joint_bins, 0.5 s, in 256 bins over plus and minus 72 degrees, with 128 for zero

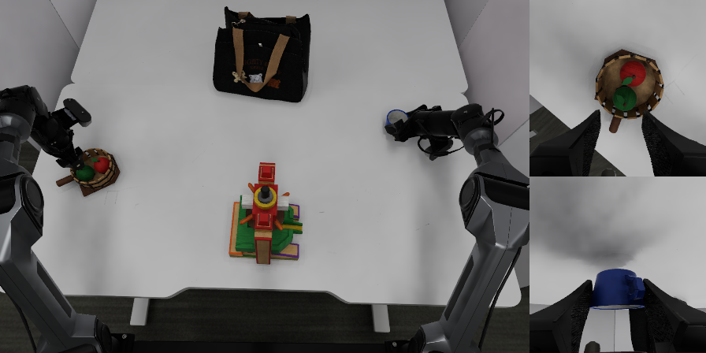R joints -18 136 -103 47 43 97, 561 -347 49, 53 36 -77, -58 81 -2, 57. L joints 20 119 -96 -1 66 62, 407 458 93, 3 4 -100, -67 -74 -5, 48. Camera -3 -9 848, 44 1 -90, 3 -100 0

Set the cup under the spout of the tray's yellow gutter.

129 116 154 139 130 102 128 130 128 128 126 128 113 120
